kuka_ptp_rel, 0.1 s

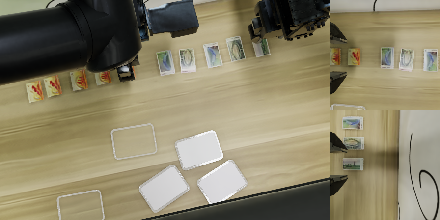R joints -53 -46 80 -83 -126 45 -55, 411 -221 72, 7 0 -100, 1 -100 0, 38. L joints -73 15 -108 -85 42 64 -29, 413 52 70, 0 0 -100, -100 -1 0, 48. Camera 158 25 897, 18 -4 -98, -20 -98 0

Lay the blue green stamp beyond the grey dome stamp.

END
